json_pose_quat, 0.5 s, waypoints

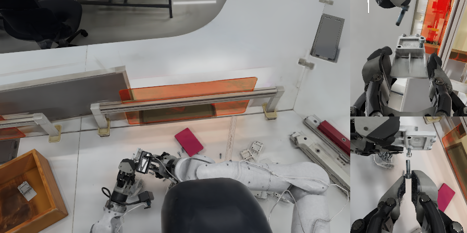R 422 104 298, 45 63 -64, 89 -38 25, 8. L 436 180 279, 86 -43 26, 20 -20 -96, 48. Camera 59 38 1257, 50 -3 -87, -10 -99 -2
{"right": {"position": [0.422, 0.104, 0.298], "rotation": [0.129, -0.724, -0.543, -0.405], "gripper": 0.008}, "left": {"position": [0.436, 0.180, 0.279], "rotation": [0.387, -0.341, 0.502, -0.694], "gripper": 0.048}}

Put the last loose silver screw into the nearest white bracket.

{"right": {"position": [0.423, 0.107, 0.301], "rotation": [0.130, -0.723, -0.541, -0.409], "gripper": 0.000}, "left": {"position": [0.436, 0.179, 0.279], "rotation": [0.388, -0.340, 0.502, -0.694], "gripper": 0.004}}
